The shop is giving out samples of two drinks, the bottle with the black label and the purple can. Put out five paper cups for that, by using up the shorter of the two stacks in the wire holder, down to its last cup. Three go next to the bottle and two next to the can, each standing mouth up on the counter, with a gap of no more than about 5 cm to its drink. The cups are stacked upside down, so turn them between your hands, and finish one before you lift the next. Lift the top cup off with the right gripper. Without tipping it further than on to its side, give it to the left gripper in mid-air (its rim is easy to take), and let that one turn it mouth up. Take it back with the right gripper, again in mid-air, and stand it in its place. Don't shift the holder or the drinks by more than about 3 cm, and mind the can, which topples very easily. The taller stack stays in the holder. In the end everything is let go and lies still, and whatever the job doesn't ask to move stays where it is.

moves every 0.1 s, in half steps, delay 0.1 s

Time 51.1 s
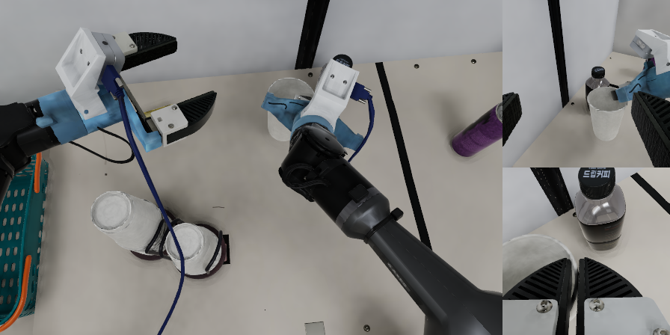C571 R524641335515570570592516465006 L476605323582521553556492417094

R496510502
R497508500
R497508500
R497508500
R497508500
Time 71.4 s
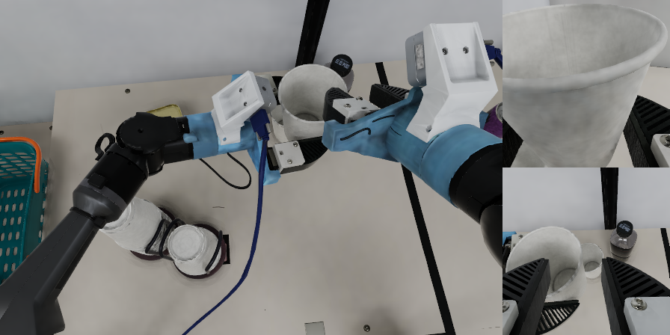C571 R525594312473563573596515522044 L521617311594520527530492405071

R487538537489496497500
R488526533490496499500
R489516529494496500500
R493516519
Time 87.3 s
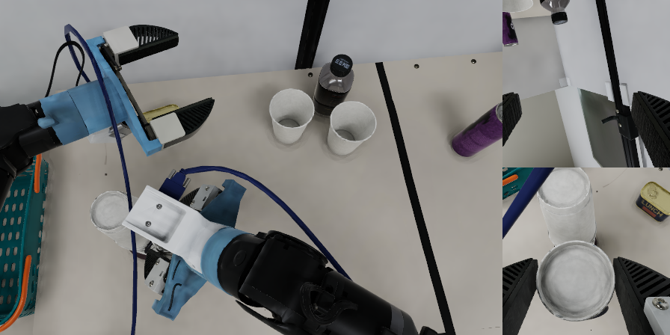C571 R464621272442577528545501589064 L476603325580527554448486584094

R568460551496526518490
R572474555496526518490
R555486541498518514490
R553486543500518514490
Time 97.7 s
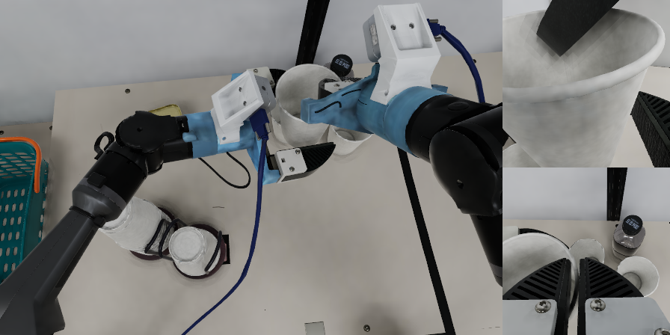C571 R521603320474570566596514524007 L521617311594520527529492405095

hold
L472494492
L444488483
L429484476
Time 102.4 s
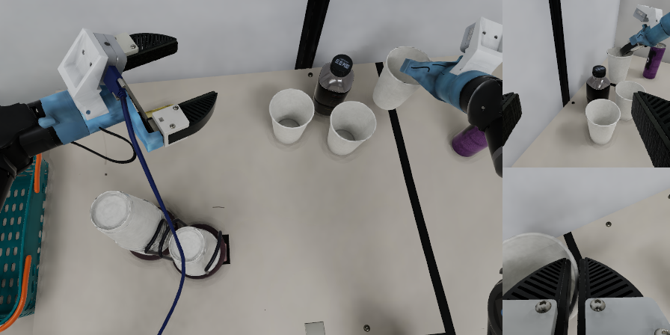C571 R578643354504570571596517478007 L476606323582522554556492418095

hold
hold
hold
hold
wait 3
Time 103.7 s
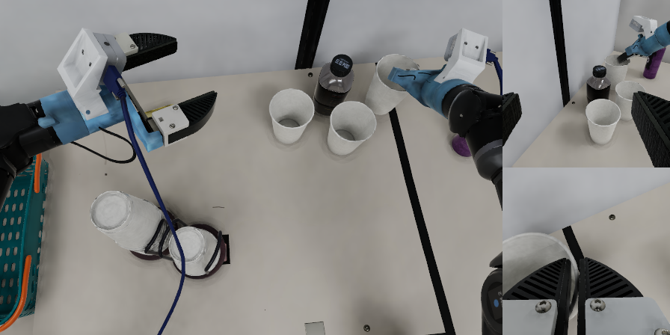C571 R576652355505571571596516478007 L476606323582522554556492418095

R486530512
R490518507
R494508503501500499522
R497502503501500499522
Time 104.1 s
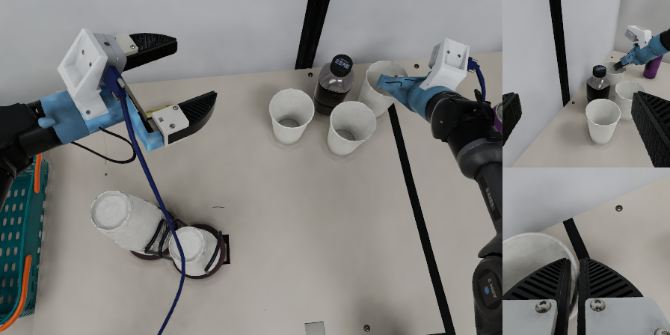C571 R574657356505570571596516478009 L476606323582522554556492418095

R499500501500500500517
hold
hold
hold
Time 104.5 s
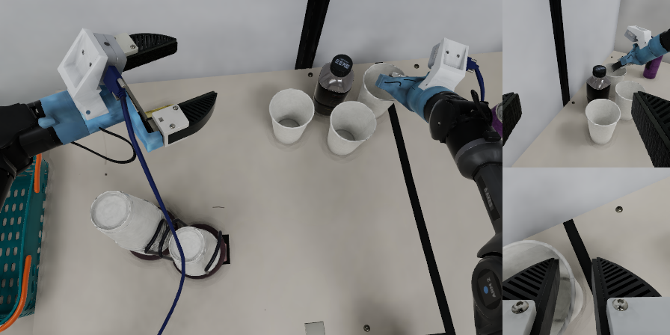C571 R574658356506570571596515477027 L476606323582522554556492418095

hold
R495474487 L500500500474494484500
R492448473 L500500500450486466500
R491424461500498500500 L500500500431482454500
R492432468 L500500500447486463500
R474444464500492500540 L500500500442486462500
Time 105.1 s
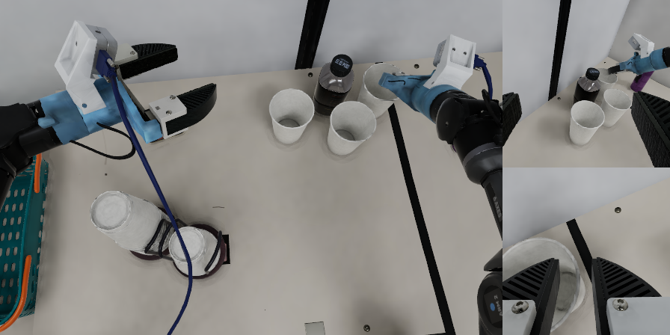C571 R573651353505570571596515478027 L477606323581522554559464427095

R454454459499486499540 L501500501437484456500
R438454449497480497540 L501498501424480450500
R454466462497484497527 L501500501445486465500
R450480463497482497514 L501500501447486463500
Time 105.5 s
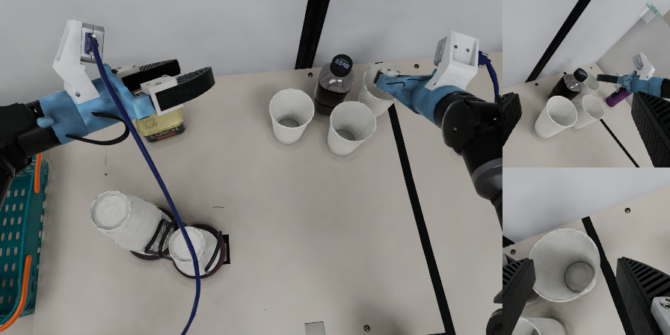C571 R566643347501570571598515484076 L477605322580522555553430452095

R437492462497478497505 L501500501442484462500
R424494455496474496500 L501500501430480452500
R437494465498480496500 L501500501444486463500
R438492463498480496500 L503500500444486463500
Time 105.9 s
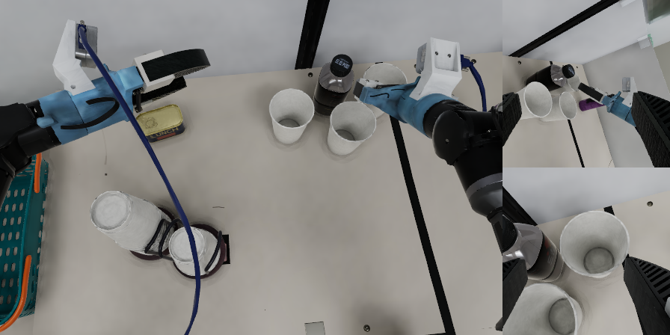C571 R556641342494571570599513495085 L477605322580523556538409484095

R434492459498478496500 L503500500440484459500
R427492452498474496500 L501500501430482452500
R442492462498478496500 L503502500447486463500
R444494460498478496500 L503502500444486463500
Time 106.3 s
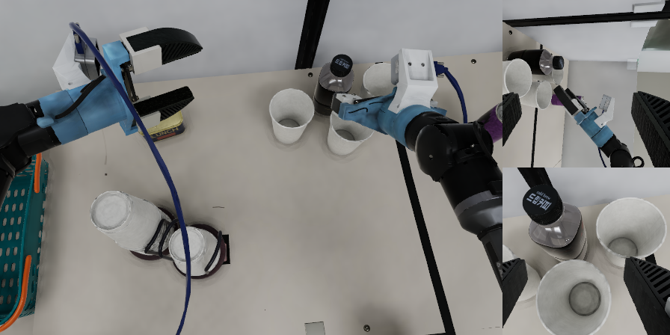C571 R545641336487572568599511507085 L477604323579524556516403519095

R438494455498476496500 L503502500440484459500
R428494448498474496500 L503500500428482451500
R444494458497480497500 L503500500447486463500
R445494456497480497500 L503500500444486463500
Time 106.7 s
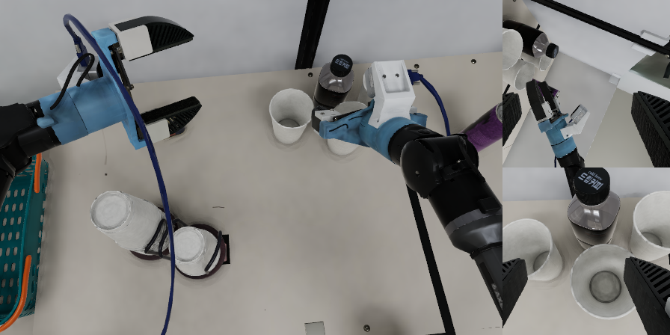C571 R534640330479572566598510520085 L477603323579525556492414550095

R439494451498478496500 L503502500440484459500
R431494442498474496500 L503500500428482451500
R447496455498478496500 L503502500445486462500
R451496453498478496500 L503500500444486463500
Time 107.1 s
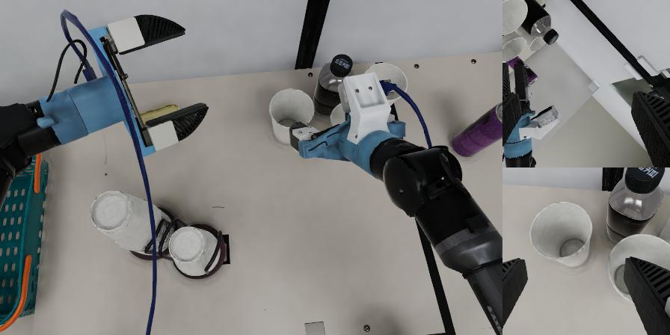C571 R524639323472573562595509531085 L476603324579526555469439573095

R446496449498476496500 L503502500438484458500
R436494439498472496500 L503500500428482451500
R451494450500478497500 L503500500445486465500
R452496449500478497500 L503500500468492478500
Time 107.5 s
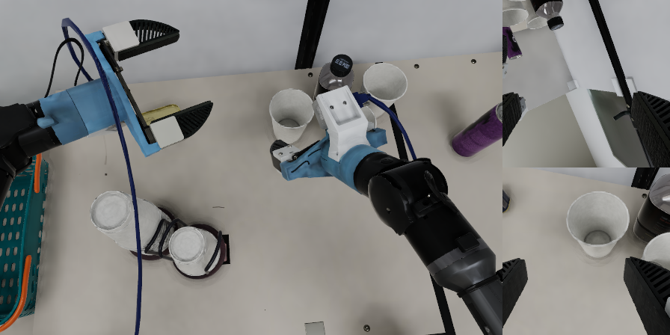C571 R514639315466574558590507543085 L476603324579527554451475584095

R448496445498478496500 L503500500488498492500
R438496435500474494500
R453496447498480496500
R458496449498480496500
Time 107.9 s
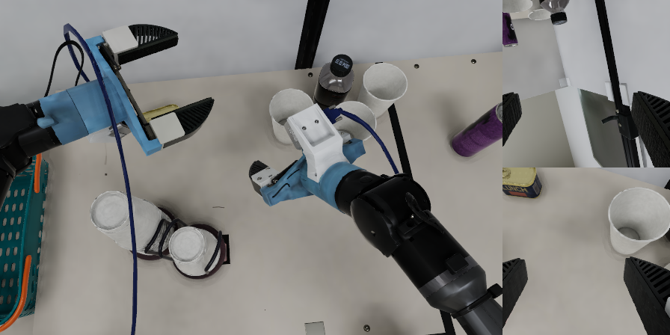C571 R504638306460574553583506555085 L476603325580527554448485584095

R456496444498478496500
R446496435501474496500
R461496449501480496500
R462498447501478496500
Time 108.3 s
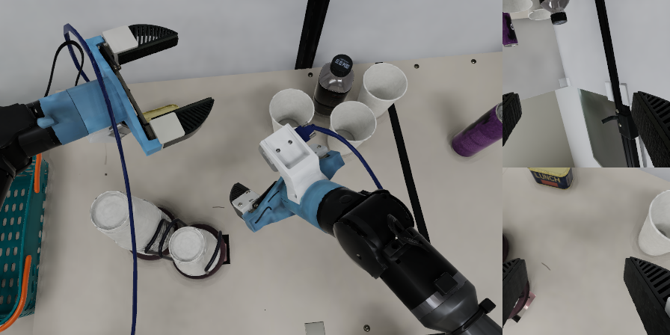C571 R495638297454575548576505565085 L476603325580527554448485584095

R459500442500476494500
R450500430500472494500
R465500444501478496500
R466500446503478494500
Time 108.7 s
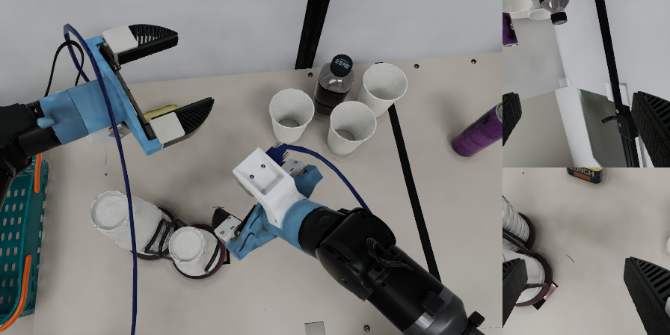C571 R487638288450576541567504574085 L476603325580527554448485584095

R462500439503474494500
R457500432503472494500
R468500444503478494500
R473500453503480494500
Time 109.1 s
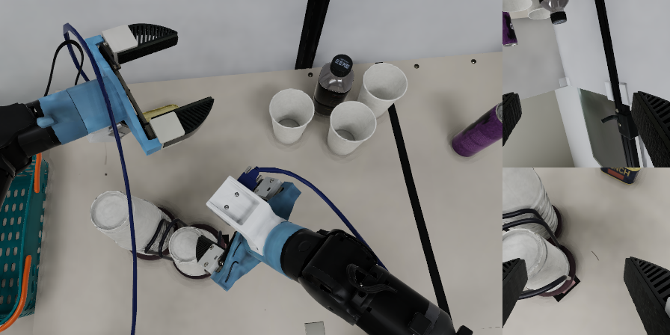C571 R480638278446577535557502582085 L476603325580527554448485584095

R479500461503484497500
R479500464503486497500
R481500471503486497500
R485500475503488497500
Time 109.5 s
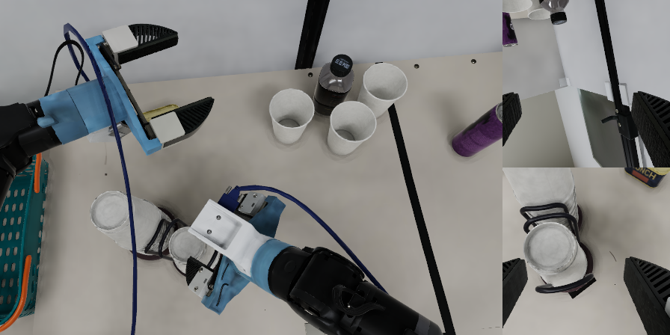C571 R476639271444577530549501587085 L476603325580527554448485584095

R488500480501490499500
R488500483500492497500
R488500483500492497500
R488500483500492497500
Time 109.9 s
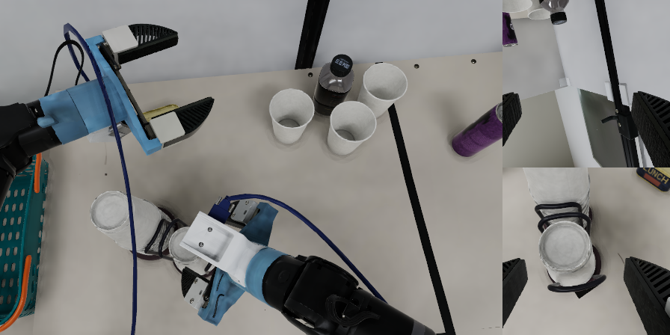C571 R474639268443577528545500590085 L476603325580527554448485584095

R488500483501492499500
R491500489
R496500493
hold
